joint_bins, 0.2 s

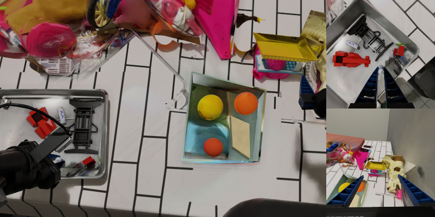R joints -5 -16 -4 -137 165 -78 93, 438 -230 236, 80 10 -59, 13 -99 1, 101. L joints -32 94 -84 -114 52 9 78, 239 353 43, 31 -26 -91, -65 -76 0, 14. Camera 125 85 1005, 27 3 -96, 10 -100 0

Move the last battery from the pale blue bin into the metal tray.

128 128 128 128 128 128 128 255 129 127 129 129 127 128 127 0
